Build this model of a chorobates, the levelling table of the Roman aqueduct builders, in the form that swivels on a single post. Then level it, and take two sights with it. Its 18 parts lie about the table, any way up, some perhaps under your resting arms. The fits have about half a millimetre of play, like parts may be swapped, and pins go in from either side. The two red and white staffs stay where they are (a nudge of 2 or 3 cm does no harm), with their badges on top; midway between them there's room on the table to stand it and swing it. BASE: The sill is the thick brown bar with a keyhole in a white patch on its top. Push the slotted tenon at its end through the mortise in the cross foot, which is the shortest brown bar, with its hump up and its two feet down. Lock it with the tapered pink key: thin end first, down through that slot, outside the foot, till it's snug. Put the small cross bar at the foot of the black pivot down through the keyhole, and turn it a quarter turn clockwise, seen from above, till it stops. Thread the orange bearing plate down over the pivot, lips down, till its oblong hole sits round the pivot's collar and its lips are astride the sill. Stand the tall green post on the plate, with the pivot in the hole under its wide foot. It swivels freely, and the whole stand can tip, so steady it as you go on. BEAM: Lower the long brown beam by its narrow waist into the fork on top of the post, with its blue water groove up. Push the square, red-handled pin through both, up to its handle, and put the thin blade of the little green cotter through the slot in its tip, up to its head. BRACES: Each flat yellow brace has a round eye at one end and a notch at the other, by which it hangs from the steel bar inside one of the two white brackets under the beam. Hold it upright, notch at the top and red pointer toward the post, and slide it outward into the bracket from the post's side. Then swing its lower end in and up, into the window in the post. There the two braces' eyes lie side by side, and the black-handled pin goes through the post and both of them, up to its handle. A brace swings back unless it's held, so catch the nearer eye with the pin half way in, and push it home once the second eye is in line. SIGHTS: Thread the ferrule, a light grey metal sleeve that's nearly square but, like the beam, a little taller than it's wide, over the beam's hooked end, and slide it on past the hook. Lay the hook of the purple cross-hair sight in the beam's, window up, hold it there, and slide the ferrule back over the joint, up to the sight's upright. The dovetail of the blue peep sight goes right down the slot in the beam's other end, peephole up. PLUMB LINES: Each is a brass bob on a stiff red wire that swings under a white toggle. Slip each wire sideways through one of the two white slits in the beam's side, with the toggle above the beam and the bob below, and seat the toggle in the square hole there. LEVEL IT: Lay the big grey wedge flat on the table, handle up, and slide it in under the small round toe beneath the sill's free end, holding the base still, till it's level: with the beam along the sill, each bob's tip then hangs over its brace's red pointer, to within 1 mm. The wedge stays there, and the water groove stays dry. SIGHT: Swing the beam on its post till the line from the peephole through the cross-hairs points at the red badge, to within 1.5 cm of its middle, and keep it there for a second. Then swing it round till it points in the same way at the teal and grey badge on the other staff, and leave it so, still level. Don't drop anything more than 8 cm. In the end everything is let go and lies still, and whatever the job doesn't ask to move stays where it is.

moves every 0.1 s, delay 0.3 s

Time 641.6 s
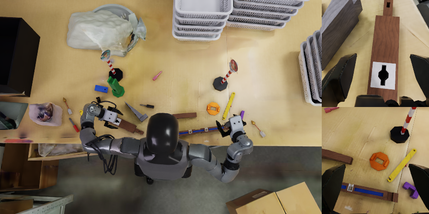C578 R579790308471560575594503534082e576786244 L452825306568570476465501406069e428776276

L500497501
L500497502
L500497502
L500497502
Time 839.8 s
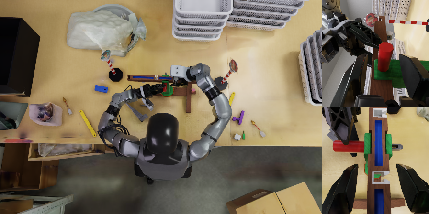C578 R515780351434575503505501600049e565749307 L510780341597494523507600499040e441788295

R527475498
R531478493499499498500
R531485489498497497500
R534491485497497496500
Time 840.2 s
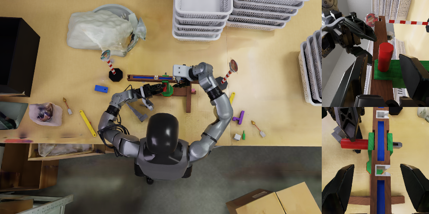C578 R518776349433575501503502600059e566747306 L510780341597494523507600499040e441788295

R537493483496497496500
R536495481497497496500
R534498480496497498500
R534507479494498498500
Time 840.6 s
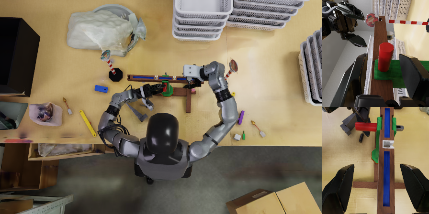C578 R530770346436577498501503600059e570743302 L510780341597494523507600499040e441788295

R535509480494498499500
R544515477494504498500
R553519473493508498500
R555522469495517498500
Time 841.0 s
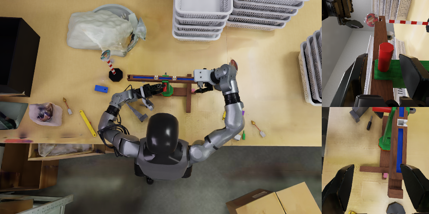C578 R541767339440580494496504600059e573733294 L510780341597494523507600499040e441788295

R555524468498525497500
R550527470499527496500
R541528474498525494500
R534527478498522494500
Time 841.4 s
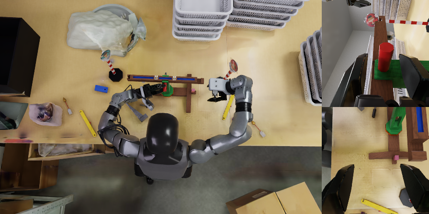C578 R557770330439579501508506599059e577731283 L510780341597494523507600499040e441788295

R532525480498520494500
R530523481498519495500e502527474
R529518483500518495500e498514474
R526513486503516496500
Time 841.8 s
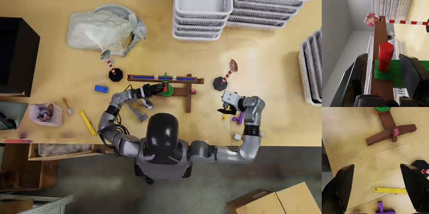C578 R571779321442579520537504593059e586745266 L510780341597494523507600499040e441788295

R523510489506515496500
R521511489505514498500
R516505495509513499500
R514500504513511500500
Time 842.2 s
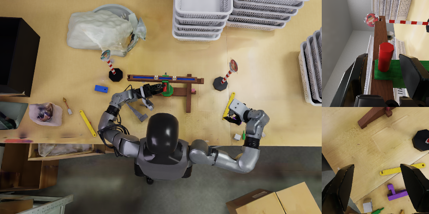C578 R582788313452583529559505581059e586750256 L510780341597494523507600499040e441788295

R508495508512507500500
R511497508512508500500e495485512
R509500503506506500500
R507499503504504500500
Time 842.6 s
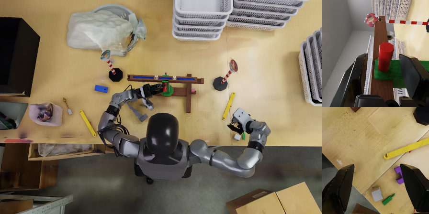C578 R588795306458583536570504571059e582737254 L510780341597493523507600499040e441788295

R503495505504502499500
R505499499
R505500497
R505500497
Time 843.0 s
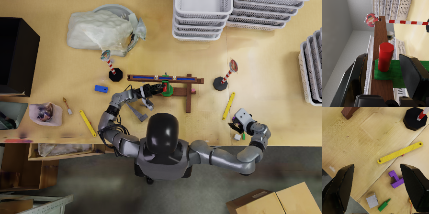C578 R589795308459580544573500568059e581734257 L510780341597493523507600499040e441788295

R505500497
R505500497
R505501496
R505501496
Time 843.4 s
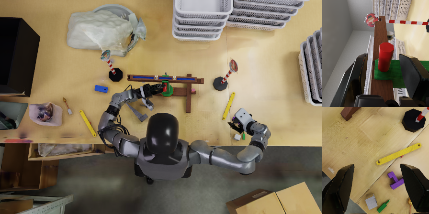C578 R589794309459579545573499568059e581734257 L510780341597493523507600499040e441788295

R504500498
R503500498
R504500498
R504500497
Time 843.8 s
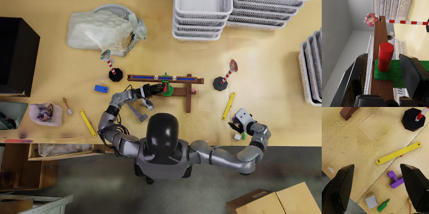C578 R589795308459579545574499568059e581734258 L510780341597493523507600499040e441788295

R503500497
R503500497
R503500498e499499500
R501500500500500500500e500500500
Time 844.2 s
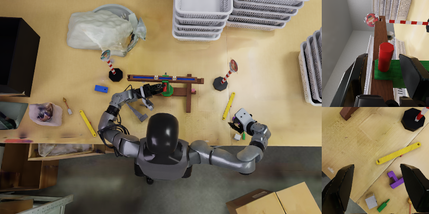C578 R590795309459579545574499568059e581734258 L510780341597493523507600499040e441788295

R500500500e500500500
Re500500499
R502501498
R503502497
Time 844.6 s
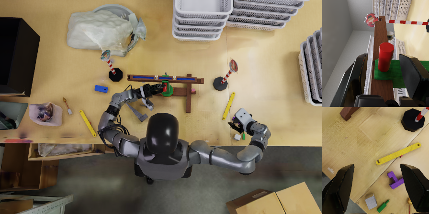C578 R589794309459579546573499568059e581734258 L510780341597493523507600499040e441788295

R503503495
R503503496
R503502496
R503502496
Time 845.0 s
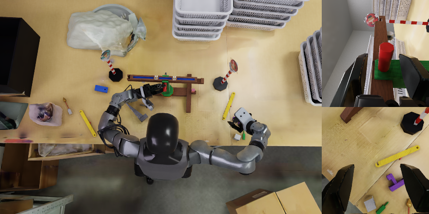C578 R589794310459578546573498568059e581734258 L510780341597493523507600499040e441788295

R503502496
R503502496
R503502496
R503502497
R503502497
R503502497
R503502497
R503502497
R502501497
R502501497
R502501498
R502501498
R502501498
R502501498
R502501498
R502501498
R502501498
R501501498
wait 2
R503507501499501502500
R505514503499502504500
R510524505499505506500
R513531506499507508500
R516535501501512509500
R518534494503517508500
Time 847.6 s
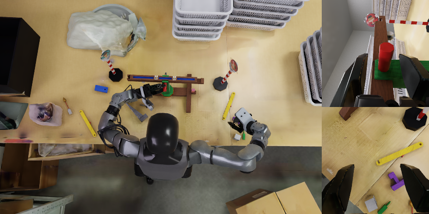C578 R590798310457578545574502567059e583736260 L510780341597493523507600499040e441788295

R521530487504521506500
R521527485504523504500
R523521484504522501500
R522516485504520500500
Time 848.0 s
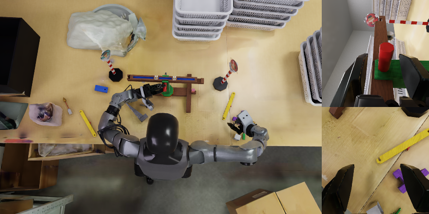C578 R593811309454573550582512557059e587745266 L510780341597493523507600499040e441788295

R520512485503516498500
R519509486502514497500
R517507486501512497500
R515506490502511497500
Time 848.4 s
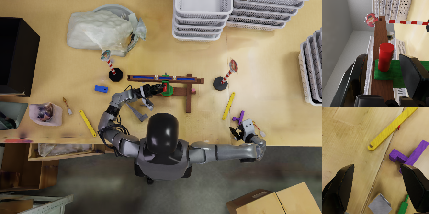C578 R599819303465570563592514536059e589751267 L510780341597493523507600499040e441788295

R515503495505511497500
R517503492504513496500
R519501489504513494500
R518501490504513494500
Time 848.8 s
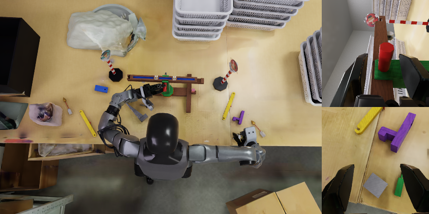C578 R605823296477572566597512521059e589754263 L510780341597493523507600499040e441788295

R515501487503511495500
R513501489502509496500
R511499492501507496500
R509500491500506497500
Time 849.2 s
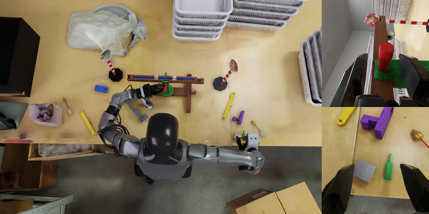C578 R611825290492571570600506505059e589755258 L510780341597493523507600499040e441788295

R506501492499504498500
R504501494500503498500
R503501494
R501502494
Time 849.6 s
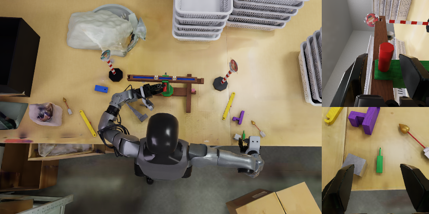C578 R614825288500570571600502498059e589756256 L510780341597493523507600499040e441788295

R501502494
R500502494
R500502495
R500502495
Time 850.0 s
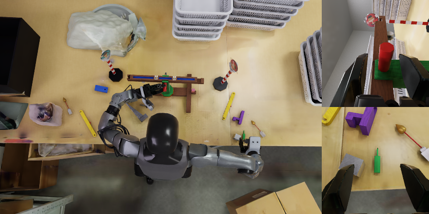C578 R615825288502569572600501496059e589756256 L510780341597493523507600499040e441788295

R500502494
R500502494
R500502494
R500502494
R500502494
R500502494
R500502495
R500501497
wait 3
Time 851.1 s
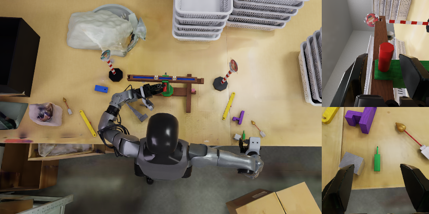C578 R614825287503569572600501496059e589756255 L510780341597493523507600499040e441788295

hold
R502508501499502500463
R502515503499503500463
R502520504499503500477
R501522503499502500495
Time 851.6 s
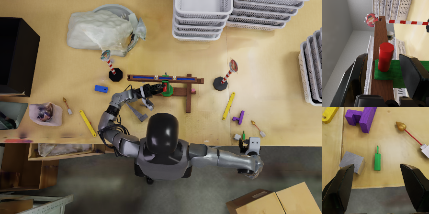C578 R614825287503570572600501495053e589756255 L510780341597493523507600499040e441788295

R502519503
R502516503
R501512502e497511491
R500510502e497509491
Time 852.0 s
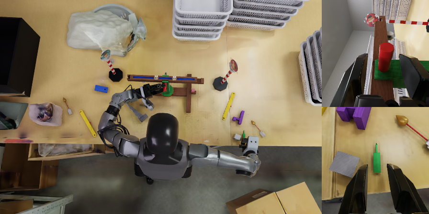C578 R615832288506569572600501491023e588761254 L510780341597493523507600499040e441788295

R501504505
R503499509
R501499504
R500500503
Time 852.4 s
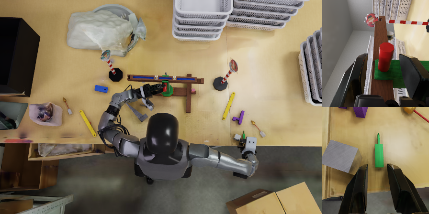C578 R615836288505571570600501491023e588765252 L510780341597493523507600499040e441788295

R500500503
R500500503
R500499502
R499499503
R499499503
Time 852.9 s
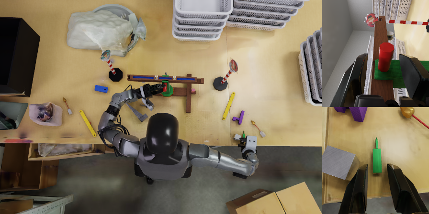C578 R615836289506571571600500491023e588766252 L510780341597493523507600499040e441788295

R499499503
R500499503
R500499503
R500499503
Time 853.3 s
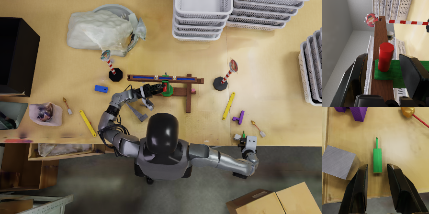C578 R615836289506571571600501491023e587766252 L510780341597493523507600499040e441788295

R500499503501500500477
R501499503501500500477
R500499503501500500489
R500499502500499500490
R500499502500499500490
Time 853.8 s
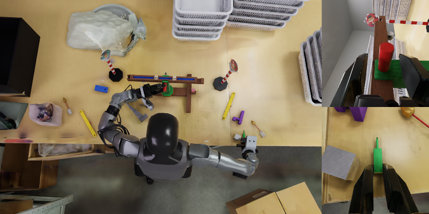C578 R615836289506571571600501491011e587766252 L510780341597493523507600499040e441788295

R500499503501499500490
R500499502
R500499502
R500499503
R500499503
R500499503
R499499503
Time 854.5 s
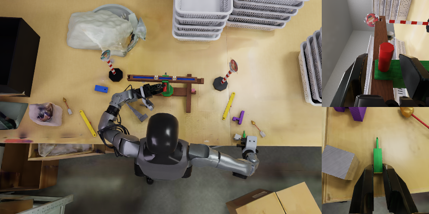C578 R615836289506571571600500491010e587766252 L510780341597493523507600499040e441788295

R499499503
R499500503
R499499503
R500499503
R500499503
R500499503
R499499503
R499499503
R499492503 L493500498
R499484503 L485501496
R498477507502499500490 L474500494499500500500
R498473513504498500491 L467499493499499501500
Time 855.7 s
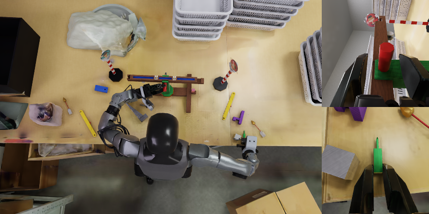C578 R615836289506571570600501491010e588765252 L510780341597494524507600499040e441788294

R495475523507495499490 L468497497495496504500
R491481529509493498491 L474494500492493507500
R486478538512489497491 L473495503489492509500
R483474544513485496491e500495503 L468497505488491510500
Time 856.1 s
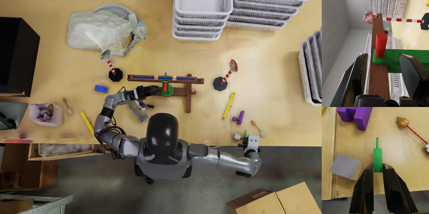C578 R615829290505571571600500494010e588759254 L501781339597497525504600497040e436785290

R477465551516482495491e500492506 L468499506490492507500
R472459557519479494491 L472500505493494505500
R466454555520478493491 L478501503495496503500
R464451551521478492491 L481501503497497503500
